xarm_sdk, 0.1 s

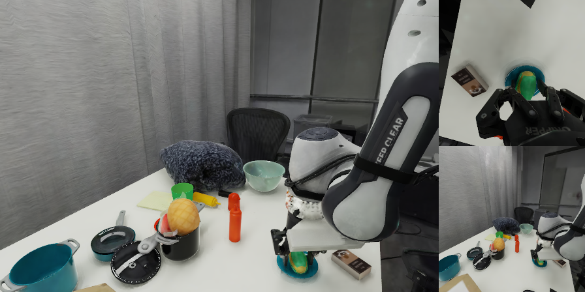R 461 -50 25, 5 -12 -99, 84 55 -3, 58. Camera 368 447 487, 51 -80 -32, -84 -54 -1
arm.set_servo_cartesian([461.5, -50.3, 24.6, -178.4, 7.5, 123.3])
arm.set_gripper_position(559)

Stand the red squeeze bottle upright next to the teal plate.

arm.set_servo_cartesian([470.0, -48.6, 70.2, -178.3, 7.4, 123.3])
arm.set_gripper_position(561)
